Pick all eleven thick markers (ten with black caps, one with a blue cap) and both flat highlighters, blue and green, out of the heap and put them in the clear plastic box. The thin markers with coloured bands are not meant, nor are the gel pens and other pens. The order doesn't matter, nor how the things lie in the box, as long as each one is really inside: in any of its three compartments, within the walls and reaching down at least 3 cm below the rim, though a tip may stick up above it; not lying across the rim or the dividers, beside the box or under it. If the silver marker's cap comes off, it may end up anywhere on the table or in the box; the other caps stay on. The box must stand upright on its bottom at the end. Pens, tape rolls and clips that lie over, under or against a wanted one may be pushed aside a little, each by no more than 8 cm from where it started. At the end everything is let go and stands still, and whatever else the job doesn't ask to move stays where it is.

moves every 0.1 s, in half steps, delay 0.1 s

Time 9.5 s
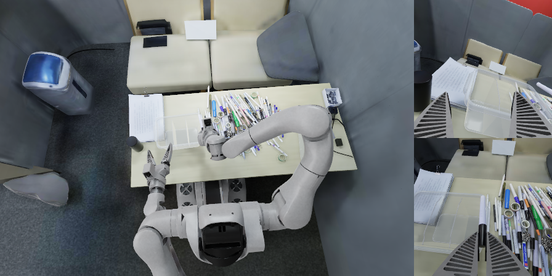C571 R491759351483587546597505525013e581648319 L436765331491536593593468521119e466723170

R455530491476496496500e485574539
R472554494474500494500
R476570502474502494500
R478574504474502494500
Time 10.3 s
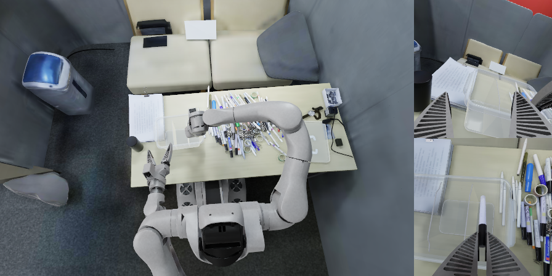C571 R480779354488597519597507522013e572675329 L436765331491536593593468521119e466723170

R496556498484500497500
R496556498484502497500
R499552492488500497500
R501532492492500497514
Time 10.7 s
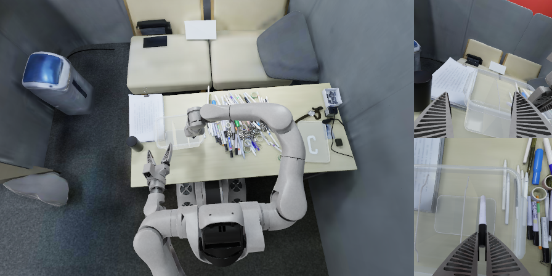C571 R479788354490599511597508521013e569683329 L436765331491536593593468521119e466723170

R502514494496500498511
R504506496500500500507
R502506496
R502504500
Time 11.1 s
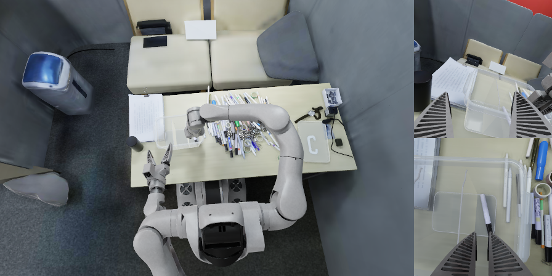C571 R479789353490599509597508521023e568685329 L436765331491536593593468521119e466723170

R502504502
R504468498508500501500
R507430492518500503500
R508404495526500506500
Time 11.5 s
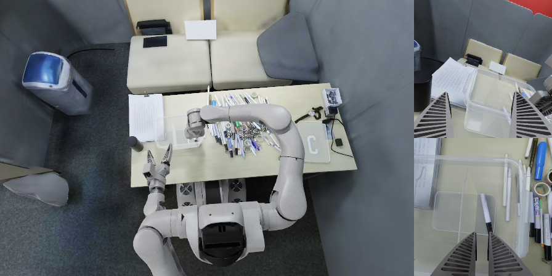C571 R479784352489598514597508522023e570681329 L436765331491536593593468521119e466723170

R510396499528500506500
R508434505518500501500e517434489
R506474506506500500500e502468494
R504496502
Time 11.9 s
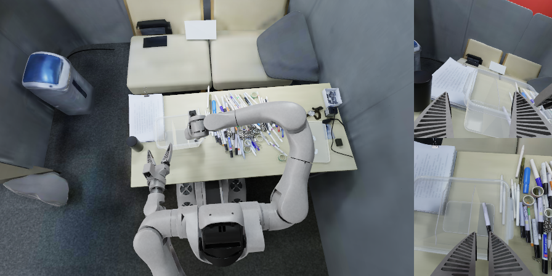C571 R480771352487596526597507523023e574670328 L436765331491536593593468521119e466723170

R504500500
R504502498
R504502498
hold
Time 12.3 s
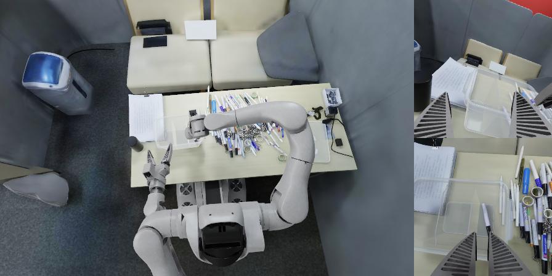C571 R480771352487596526597508523023e576669327 L436765331491536593593468521119e466723170

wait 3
R527494492506500498500
R551488485510500499500
R565488488514502499500
R571490491514502501500e554458476
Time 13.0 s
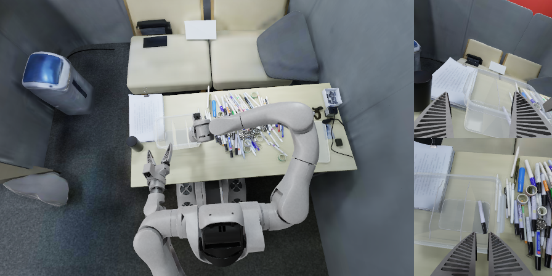C571 R489770348487595530597505524023e581666325 L436765331491536593593468521119e466723170

R567492489514502501500e550452473
R556502498516500501500
R552524498516500501500
R549534493514502501500
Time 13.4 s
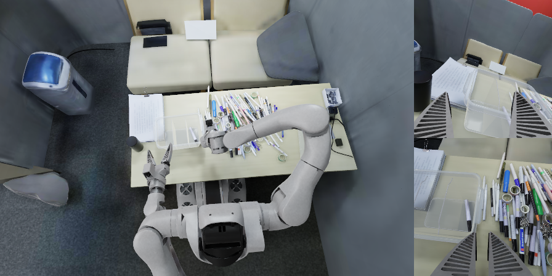C571 R502773346488591539597502524023e589661322 L436765331491536593593468521119e466723170

R538544495514502503500e494484498
R534554496512500503500e476484504
R526550502514498501500
R528552498514498501500
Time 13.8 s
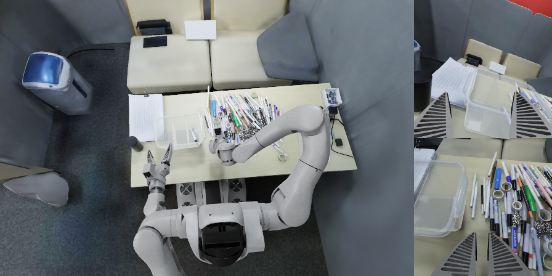C571 R511783346488587547597501523023e589661322 L436765331491536593593468521119e466723170

R533560490512498501500
R529556488510500501500e440518522
R517538489506500500500e437502516
R507528492506498502500
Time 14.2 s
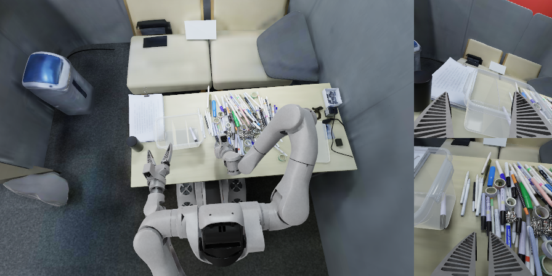C571 R517794345487583554597500524023e582665325 L436765331491536593593468521119e466723170

R512530495506500502500
R511530493504500502500e453520511
R511524493504500500500e451514509
R506518496
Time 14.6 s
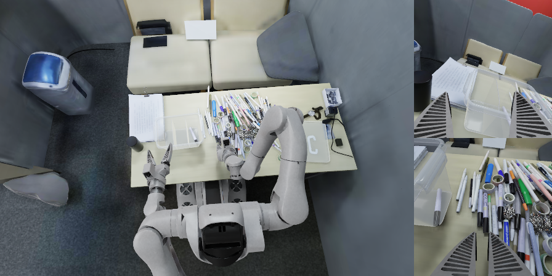C571 R521799344487581557597499523023e574667327 L436765331491536593593468521119e466723170

R502516496504498500500
R502512498
R502512498
R502510498
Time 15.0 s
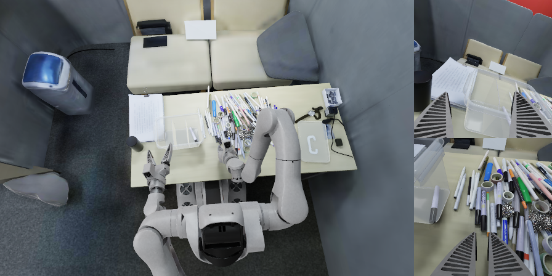C571 R522802344487581558597498524023e569670328 L436765331491536593593468521119e466723170

R502510498502500502500e478512502
R502510500e474512502
R500506498
hold
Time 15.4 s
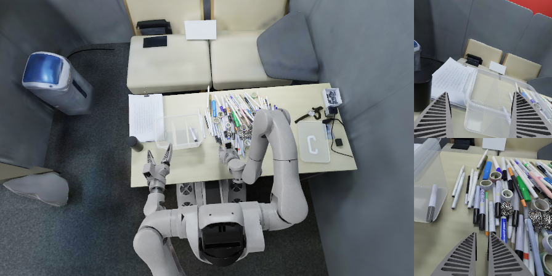C571 R523803344486580558597499524023e567671328 L436765331491536593593468521119e466723170

hold
hold
hold
hold
hold
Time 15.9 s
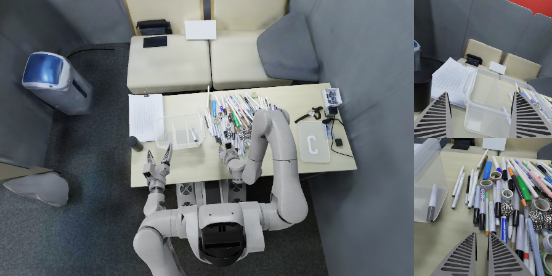C571 R523803343486580558597499524023e565673328 L436765331491536593593468521119e466723170

hold
R493512516508500503500
R488524529514500503500
R482532529514500503500
R480532527514498505500
R487528519508498503500
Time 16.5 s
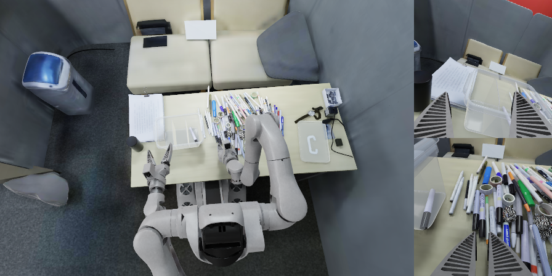C571 R519808350483573566597500525023e561681329 L436765331491536593593468521119e466723170

R503528512
R496516504
R490506499
R484502495
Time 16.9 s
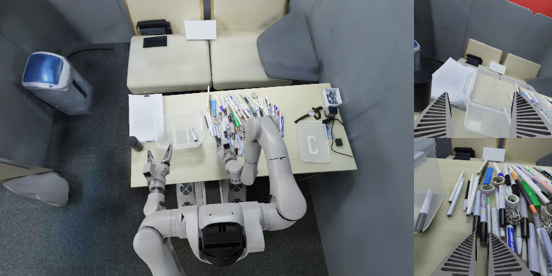C571 R519811352484572567597499524023e562686329 L436765331491536593593468521119e466723170

R484502495
R490508497
R498512500
R500512498
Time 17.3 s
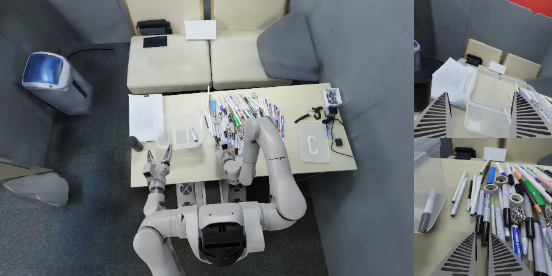C571 R517812352484572567597499524023e561687329 L436765331491536593593468521119e466723170

R500508498
R500504498
R500502500
hold
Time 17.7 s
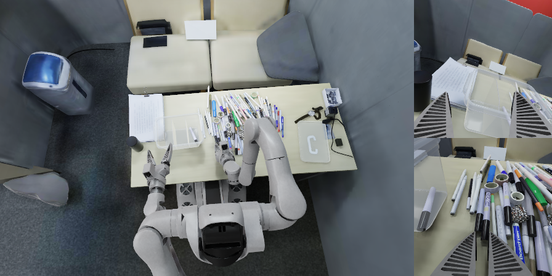C571 R517813351484572567597499524023e561689329 L436765331491536593593468521119e466723170

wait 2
R500502500500500500486
R500502500500500500486
R500500500500500500495
hold
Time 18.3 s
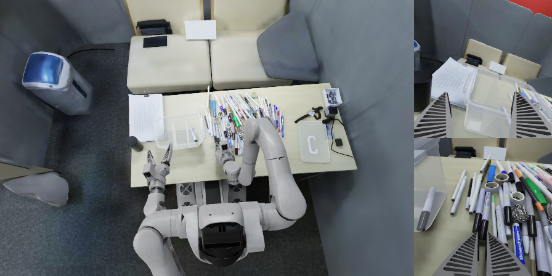C571 R517813351484573567597499524013e561688329 L436765331491536593593468521119e466723170

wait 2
R500482500500500500505
R500464500
R500438502
R500420504
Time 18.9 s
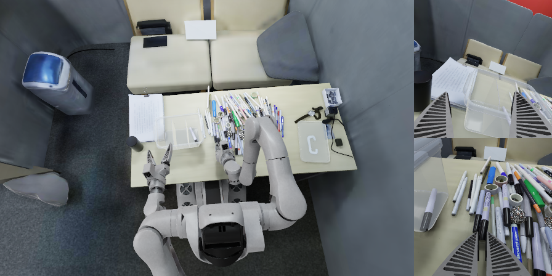C571 R517808350484573566597499525013e561682329 L436765331491536593593468521119e466723170

R500418506
R499422508e505420490
R501454508e499450492
R496478506
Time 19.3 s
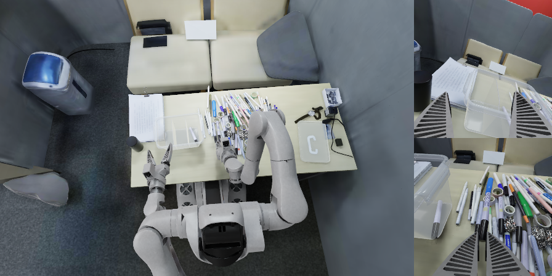C571 R518795351484573567597499524013e563671328 L436765331491536593593468521119e466723170

R496494502
R496496502
R498496502
R496496502
R496496502
hold
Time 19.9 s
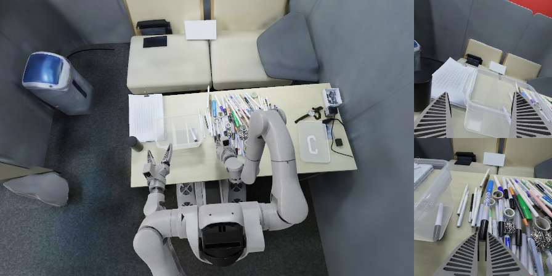C571 R517794351484573567597499524013e563669328 L436765331491536593593468521119e466723170

hold
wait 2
R488474499496500500500
R476450498494500502500
R468418506492500501500
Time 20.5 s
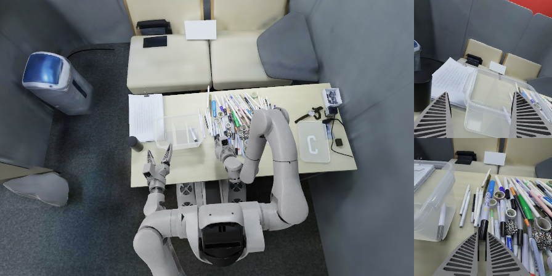C571 R514790350484574565597500524013e568663326 L436765331491536593593468521119e466723170

R463402508490500501500
R457392509488500501500e574402451
R453392509488500501500e564420450
R436400502486494501500
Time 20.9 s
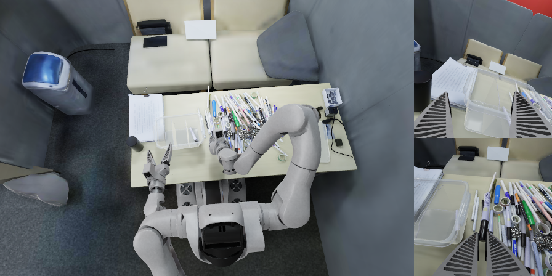C571 R505771349483581557597503525013e579649320 L436765331491536593593468521119e466723170

R430416491482492499500
R433458489478492497500
R435494490474494496500e484540525
R447512488476496494500e480556535
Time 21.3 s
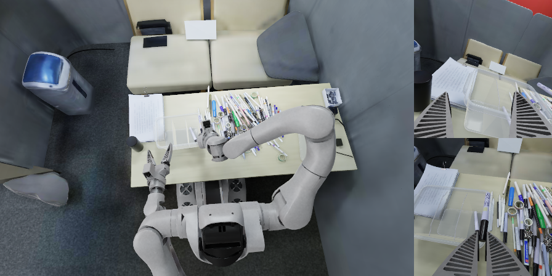C571 R489759347481588543595506530013e582647318 L436765331491536593593468521119e466723170

R466544498476500494500
R473566508474504494500
R477568508476504494500
R486576505476504494500
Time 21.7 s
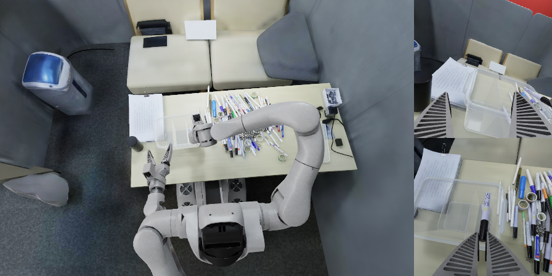C571 R483768349484594529596507528013e578660325 L436765331491536593593468521119e466723170

R490578505478504495500
R496556502486504495500
R498550498488502495500
R496556500486502497500
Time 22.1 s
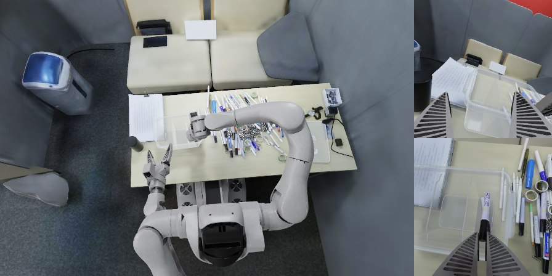C571 R481779350488597520597507525013e574673328 L436765331491536593593468521119e466723170

R498556498486502497500
R498550494488500497500
R500530494494500498514
R500514496498500498511
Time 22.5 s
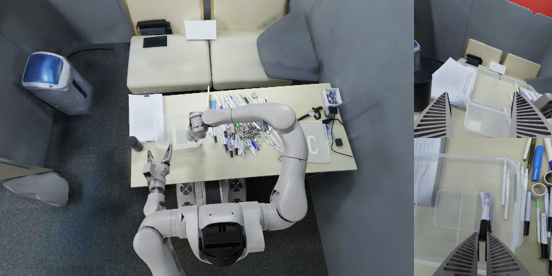C571 R480787350489599513597508524017e571679329 L436765331491536593593468521119e466723170

R502508498500500500506
R504506498
R504506500
R504506502
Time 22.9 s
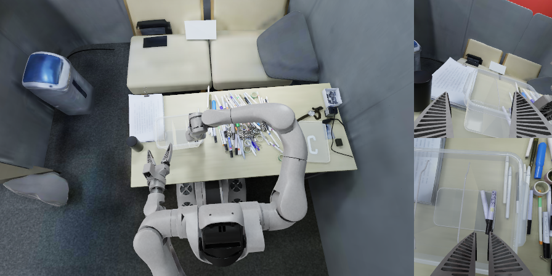C571 R480787349489599513597508524023e571679329 L436765331491536593593468521119e466723170

R506472498506500500500
R506438494514500503500
R508414495518500503500
R508404497520500503500
